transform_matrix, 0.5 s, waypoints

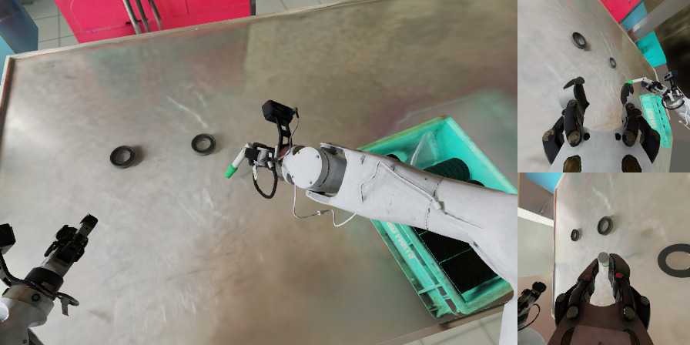R 650 -117 146, 71 41 -57, -2 -79 -61, 17. L 543 259 180, 86 -40 -32, -7 -71 70, 61. Camera 230 -25 791, 48 -14 -87, -28 -96 0
right matrix: 0.700 -0.024 0.713 0.650 -0.449 -0.792 0.414 -0.117 0.555 -0.611 -0.565 0.146; gripper: 0.017
left matrix: 0.505 -0.074 0.860 0.543 0.578 -0.712 -0.400 0.259 0.642 0.699 -0.317 0.180; gripper: 0.061

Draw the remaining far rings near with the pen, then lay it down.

right matrix: 0.693 -0.140 0.707 0.660 -0.658 -0.523 0.542 -0.061 0.294 -0.840 -0.455 0.143; gripper: 0.000
left matrix: 0.559 0.063 0.827 0.585 0.761 -0.435 -0.482 0.214 0.330 0.898 -0.291 0.167; gripper: 0.045
